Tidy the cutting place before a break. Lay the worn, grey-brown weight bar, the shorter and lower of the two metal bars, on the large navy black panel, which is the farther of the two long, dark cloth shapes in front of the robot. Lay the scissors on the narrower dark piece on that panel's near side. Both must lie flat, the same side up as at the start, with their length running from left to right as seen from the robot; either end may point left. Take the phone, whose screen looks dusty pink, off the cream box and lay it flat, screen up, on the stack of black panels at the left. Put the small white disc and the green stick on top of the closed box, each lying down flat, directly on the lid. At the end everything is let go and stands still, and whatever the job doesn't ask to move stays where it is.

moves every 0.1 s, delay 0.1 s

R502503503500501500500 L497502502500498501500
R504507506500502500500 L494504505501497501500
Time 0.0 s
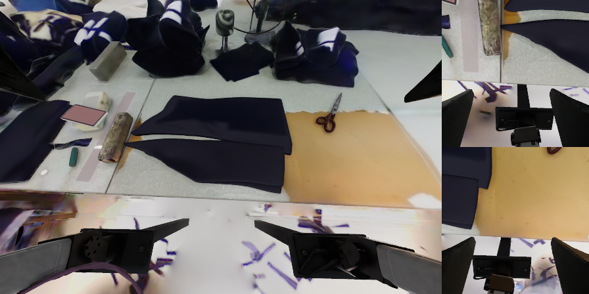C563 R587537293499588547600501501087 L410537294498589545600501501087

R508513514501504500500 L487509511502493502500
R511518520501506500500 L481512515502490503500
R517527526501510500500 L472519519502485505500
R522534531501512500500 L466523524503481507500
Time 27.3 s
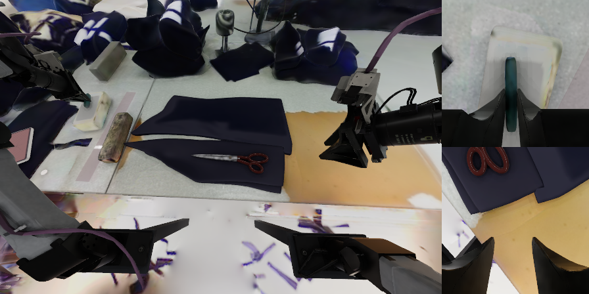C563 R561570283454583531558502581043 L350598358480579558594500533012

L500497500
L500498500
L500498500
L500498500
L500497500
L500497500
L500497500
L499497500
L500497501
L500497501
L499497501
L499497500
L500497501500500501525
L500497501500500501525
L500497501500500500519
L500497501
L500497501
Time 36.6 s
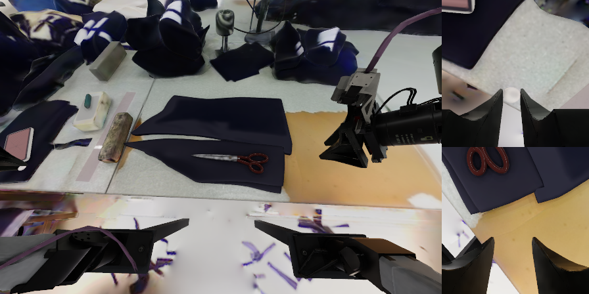C563 R561570283454583531558502581043 L335594285484594530584497555019

L515467562504498507490
L516473565503496505490
L517481565502495504490
L519485564501494503490
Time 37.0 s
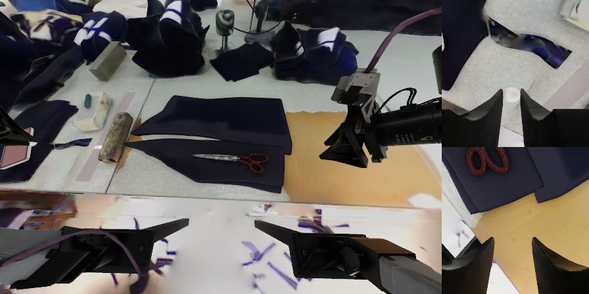C563 R561570283454583531558502581043 L343589306482593532586498552019

L518484561501494503490
L515482560502494504490
L512483554503494505490
L511485549503494505490
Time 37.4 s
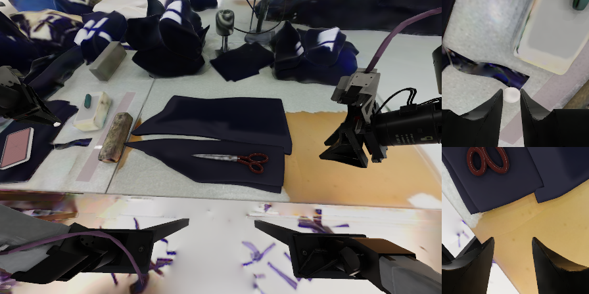C563 R561570283454583531558502581043 L350588325483594531585498552019

L510490541503494504490
L508494537503495504490
L504500525502495504490
L501504517502496504490
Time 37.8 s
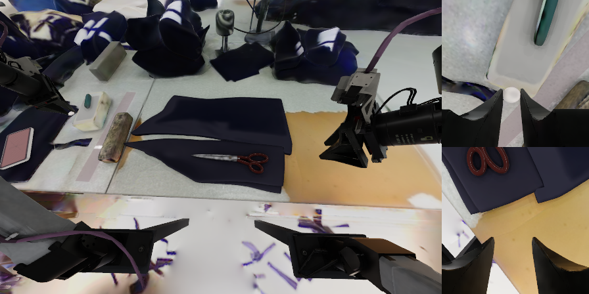C563 R561570283454583531558502581043 L354590334482594530585499553019

L498506511503496504490
L499509506502497504490
L502511501500498502490
L502505501500498503490
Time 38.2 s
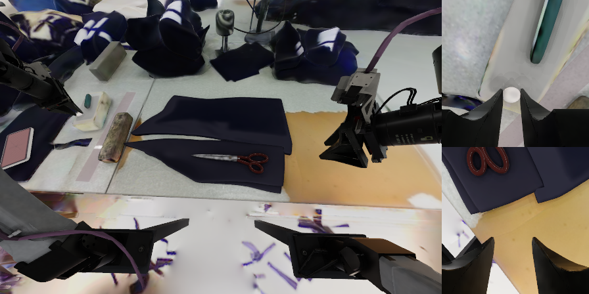C563 R561570283454583531558502581043 L353598337481593531584499555019

L501498504502498503490
L501497503502498503490
L502495503501498503490
L503495502
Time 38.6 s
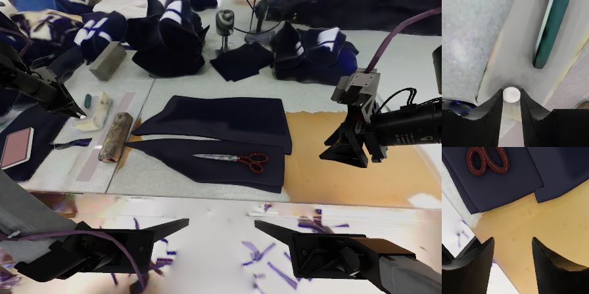C563 R561570283454583531558502581043 L353599337480593532584499555019

L502495502
L502495502
L502495502
L502495502
L502495502
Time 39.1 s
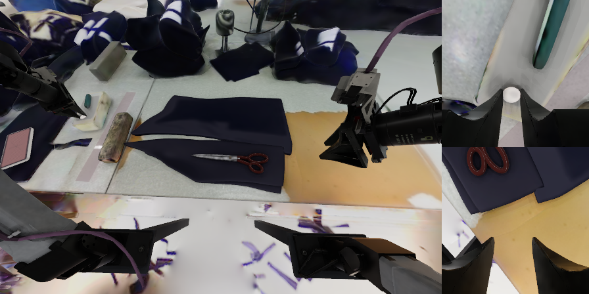C563 R561570283454583531558502581043 L353599337479593531583500556019

L502495502
L502495502
L502495502
L502495502
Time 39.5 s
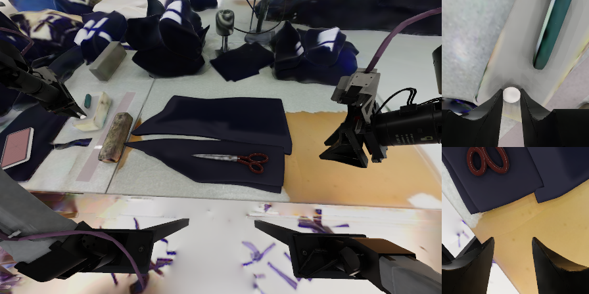C563 R561570283454583531558502581043 L353599337478593531583501556019

L502495502501500500514
L502495502501501500512
L502495502502501500510
L502496502
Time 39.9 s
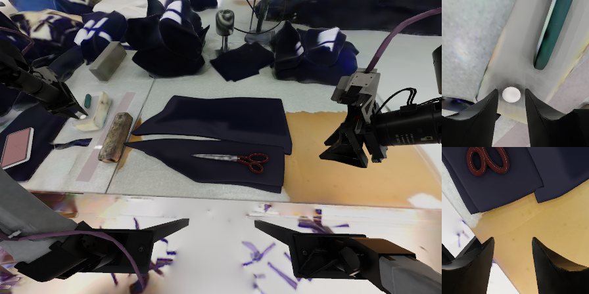C563 R561570283454583531558502581043 L353599337477592530582502556030

L500496500
L500496500
L500492500
L499488500
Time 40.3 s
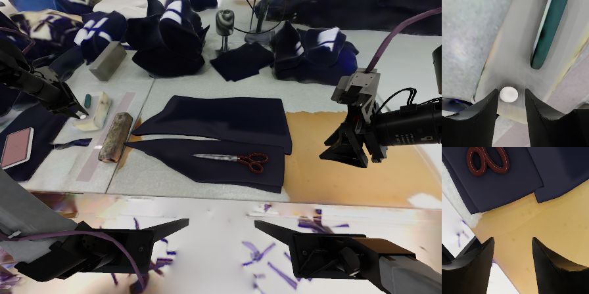C563 R561570283454583531558502581043 L354599338478592531583501556030

L498477500
L497466501
L496457506503500503500
L497455508504502503500
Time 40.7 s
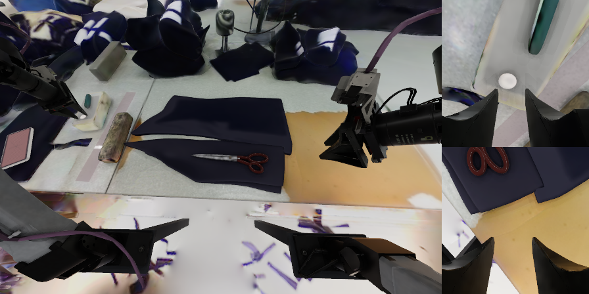C563 R561570283454583531558502581043 L355593335480594528583501556030

L506466505502505502540
L514478503500508502540
L526490497497513501526
L534492494496517501505
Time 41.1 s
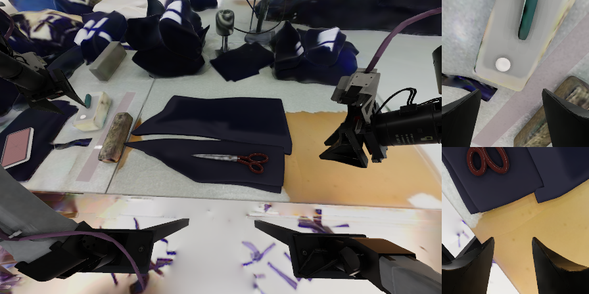C563 R561570283454583531558502581043 L360588336483595528586501551071

L542495489495521500500
L545498487494523499500
L545500487493523499500
L543501487493522499500
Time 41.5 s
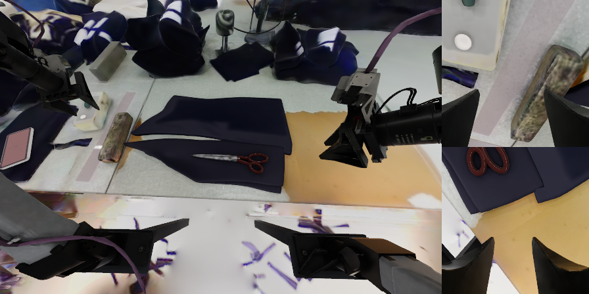C563 R561570283454583531558502581043 L374588332490597524594501534073

L536501488495519499500
L529500490496517499500
L518497493498512500500
L511496495499509500500
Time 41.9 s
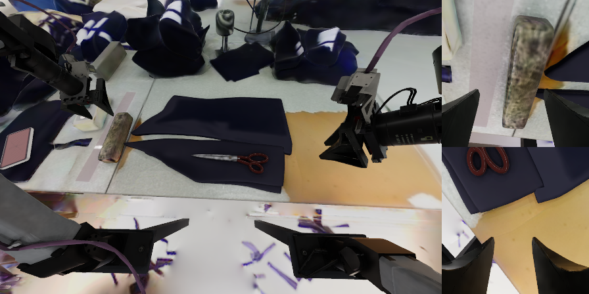C563 R561570283454583531558502581043 L387590329497598518599500516073

L505495497499506501500
L501494498500504501500
L499494499501503501500
L498494500
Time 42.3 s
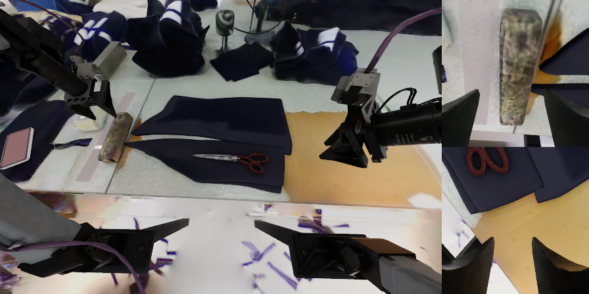C563 R561570283454583531558502581043 L390591328499599516599499511073

L498494500
L498494500
L498495500
L498496500
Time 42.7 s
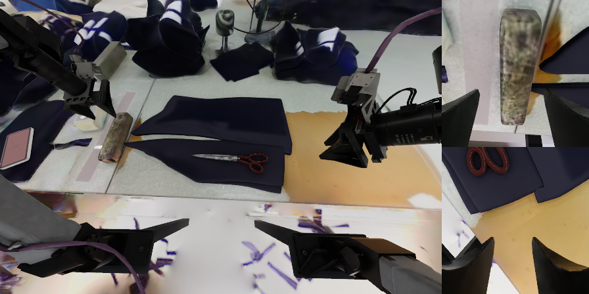C563 R561570283454583531558502581043 L390590328499599517600500510073

L498498500
hold
hold
L499502498
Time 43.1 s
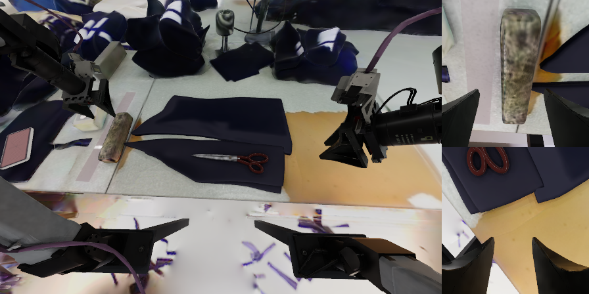C563 R561570283454583531558502581043 L390589327499599517600500509073

L500503497
L502509491500501501500
L503515488500502501500
L505522482499504500500
L506527481499504500500
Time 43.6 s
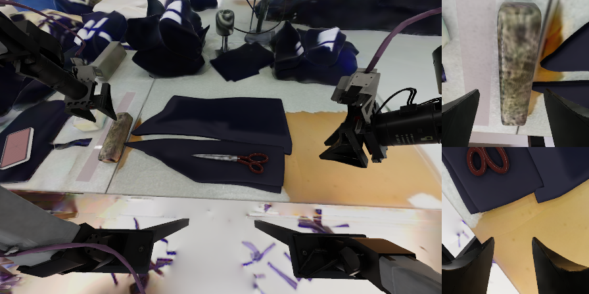C563 R561570283454583531558502581043 L391593324498598518600500507073

L506531483499504500500
L505533488
L504531492
L503529494
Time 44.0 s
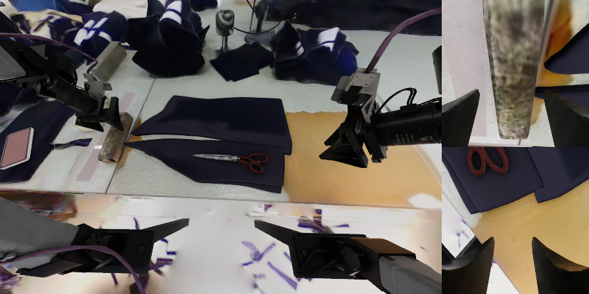C563 R561570283454583531558502581043 L392603319498598518600501504073

L502523497
L502520498
L502515498
L502513497
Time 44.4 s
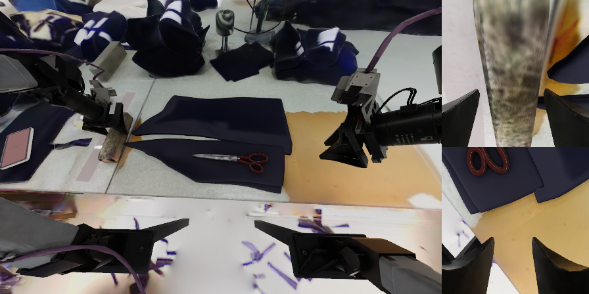C563 R561570283454583531558502581043 L392607319498598519600501504073

L502512498
L502511498
L502511498
L502511498
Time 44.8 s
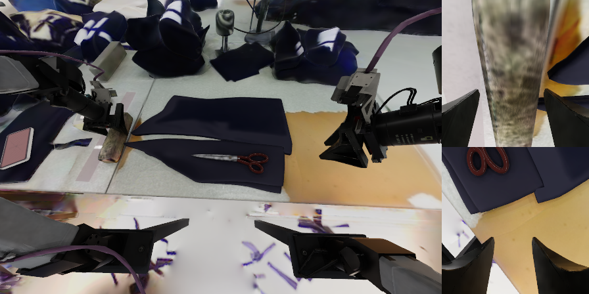C563 R561570283454583531558502581043 L392607319498598519600501504073

L502509498
L502508498
L501506498
L501504500
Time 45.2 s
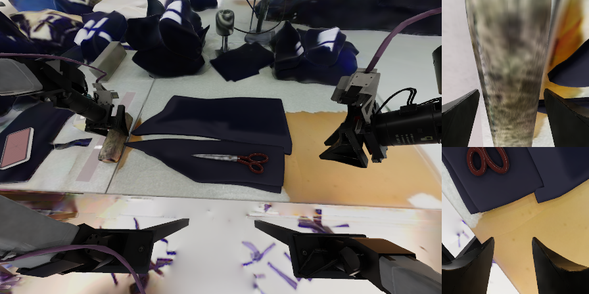C563 R561570283454583531558502581043 L392609319499598518600501504073

hold
hold
hold
hold
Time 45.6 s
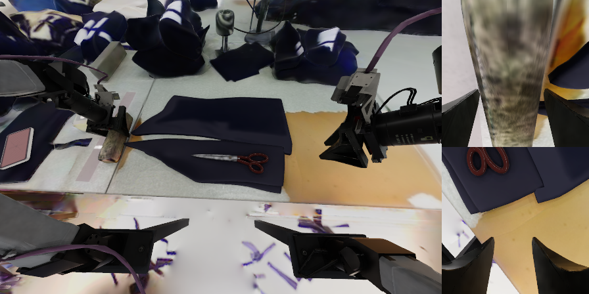C563 R561570283454583531558502581043 L392610318499599517600500504073

L500499501500500500460
L500499500500500500460
L500499501500500500460
L500499501500500500460
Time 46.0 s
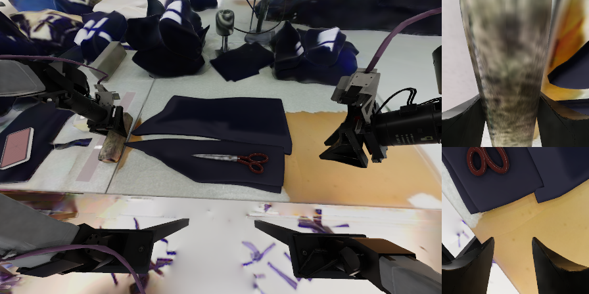C563 R561570283454583531558502581043 L392610319499599517600500504050

L500499500500500500460
L500499500500500500460
L498490506503500501490
L497480511507500502490
L495469516510500503490
L494459521513500504490
L493451525516500504490
L492443528518500505490
L491439529519500506490
L491436531520500506490
L491436530520500506490
L491436530520500506490
L491436530520500506490
L491436531520500506490
L491436530520500506490
L491436530520500506490
L491437530520500506490
L491438529520500506490
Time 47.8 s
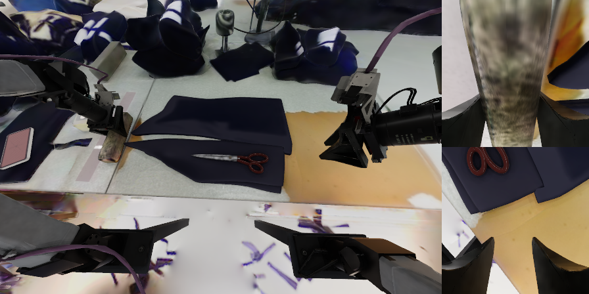C563 R561570283454583531558502581043 L392609319499598517600500504050

L491439528519500506490
L491439527519500506490
L491439527519500506490
L491434527519500506490
L491429527520500506490
L491423527520500506490
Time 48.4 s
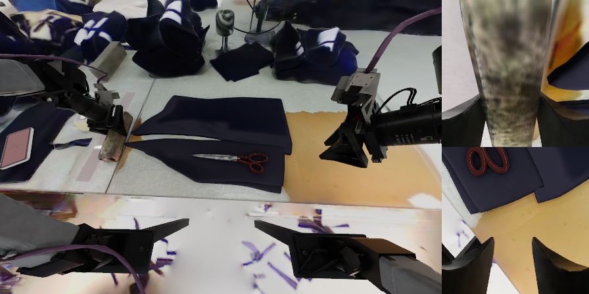C563 R561570283454583531558502581043 L392609319499598518600500504050

L492419525520500506490
L492414523520500506490
L492411522521500507490
L495408522521501507490
